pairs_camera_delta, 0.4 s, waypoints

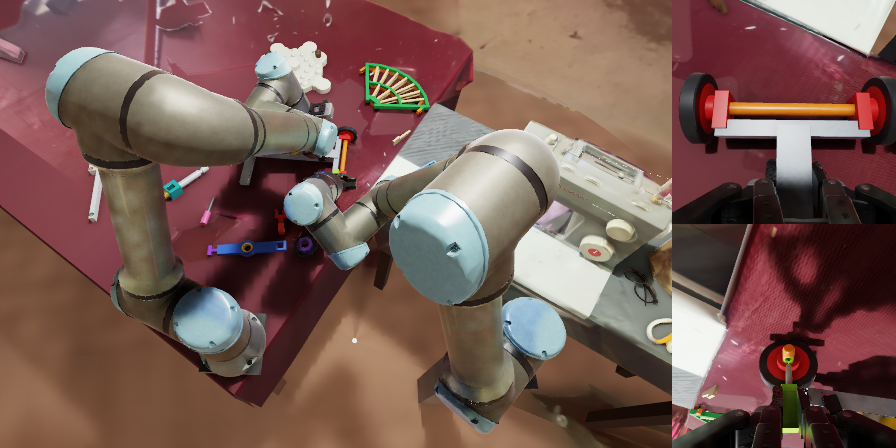R 0 -120 1073, 20 -28 94, -98 -2 20, 14. L -39 -200 1168, 35 49 80, -11 87 -48, 29. Camera 975, -1 -47 -88

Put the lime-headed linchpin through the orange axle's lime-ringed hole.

R: position x=+0 y=+2 z=+4 rotation rx=+0.0 ry=+0.1 rz=-0.3 grip=-14 | L: position x=+0 y=+1 z=+0 rotation rx=-0.1 ry=-0.1 rz=+0.0 grip=-29
